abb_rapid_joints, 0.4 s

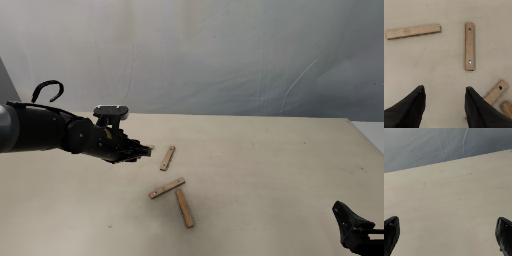R joints -4 0 1 1 22 9, 176 -307 178, 95 -7 -31, -12 -98 -17, 100. L joints -21 91 -49 -1 15 -10, 366 160 127, 57 -20 -80, -20 -98 10, 40. Camera -1 5 507, 78 -1 -63, 1 -100 2
T_ROB_R: MoveAbsJ [-4.1,-0.4,1.3,0.8,21.8,9.5], vmax, fine, tool0;
T_ROB_R: g_MoveTo 99.8;
T_ROB_L: MoveAbsJ [-20.9,91.4,-49.2,-0.6,14.7,-10.4], vmax, fine, tool0;
T_ROB_L: g_MoveTo 40.1;

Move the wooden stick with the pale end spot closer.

T_ROB_L: MoveAbsJ [-23.3,110.0,-75.3,0.1,35.4,-12.5], vmax, fine, tool0;
T_ROB_L: g_MoveTo 39.6;
